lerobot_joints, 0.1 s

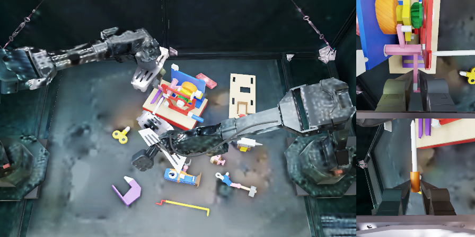R joints 2 22 8 -58 42 -14, 98 55 108, 55 48 -68, -33 -63 -71, 15. L joints 30 28 -14 -3 72 -121, 238 35 111, -2 -8 -100, -88 47 -2, 6. Camera -313 -21 961, 45 -1 -89, -1 -100 1
{"right_j1.pos": 1.6, "right_j2.pos": 22.2, "right_j3.pos": 8.2, "right_j4.pos": -57.5, "right_j5.pos": 42.2, "right_j6.pos": -14.1, "right_grip.pos": 27, "left_j1.pos": 30.4, "left_j2.pos": 27.7, "left_j3.pos": -13.5, "left_j4.pos": -3.4, "left_j5.pos": 72.0, "left_j6.pos": -121.3, "left_grip.pos": 10}

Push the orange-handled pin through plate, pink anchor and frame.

{"right_j1.pos": 1.4, "right_j2.pos": 22.1, "right_j3.pos": 8.1, "right_j4.pos": -56.6, "right_j5.pos": 42.1, "right_j6.pos": -14.6, "right_grip.pos": 0, "left_j1.pos": 30.4, "left_j2.pos": 27.7, "left_j3.pos": -13.5, "left_j4.pos": -3.4, "left_j5.pos": 72.0, "left_j6.pos": -121.3, "left_grip.pos": 5}
